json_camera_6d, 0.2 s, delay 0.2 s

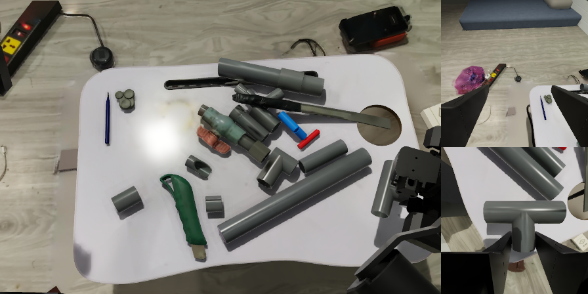R 307 80 774, -23 27 93, 36 -87 34, 26. L -348 -127 620, 0 -54 84, 100 -2 -1, 86. Camera 840, 0 -34 -94
{"right": {"position": [0.307, 0.080, 0.774], "rotation": [-0.906, -0.411, -0.101, 0.356, -0.870, 0.341], "gripper": 0.026}, "left": {"position": [-0.348, -0.127, 0.620], "rotation": [-0.019, -0.844, -0.536, 1.000, -0.017, -0.009], "gripper": 0.086}}

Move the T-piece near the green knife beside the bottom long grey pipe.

{"right": {"position": [0.345, 0.102, 0.816], "rotation": [-0.875, -0.449, -0.179, 0.373, -0.862, 0.342], "gripper": 0.000}, "left": {"position": [-0.348, -0.127, 0.620], "rotation": [-0.019, -0.844, -0.536, 1.000, -0.017, -0.009], "gripper": 0.086}}
